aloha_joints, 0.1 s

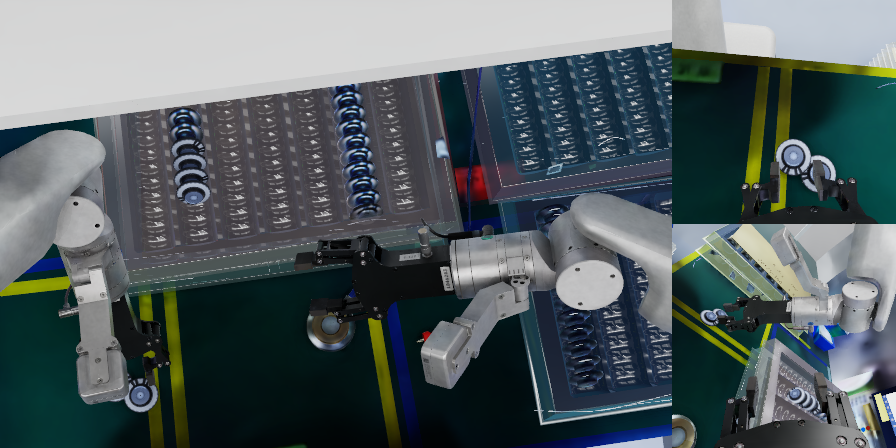R joints 32 54 -68 -110 -1 -24 20, 295 50 193, 5 97 -24, 67 15 72, 53. L joints -87 38 134 -78 -14 -55 -70, 239 276 47, -63 0 -77, -12 99 10, 32. Camera 170 49 1021, 22 -3 -98, -12 -99 0
[-1.513, 0.669, 2.342, -1.370, -0.243, -0.963, -1.215, 0.45, 0.555, 0.941, -1.187, -1.913, -0.017, -0.423, 0.343, 0.75]

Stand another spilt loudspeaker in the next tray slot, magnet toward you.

[-1.484, 0.678, 2.334, -1.376, -0.201, -0.952, -1.184, 0.45, 0.555, 0.941, -1.187, -1.913, -0.017, -0.423, 0.343, 0.75]
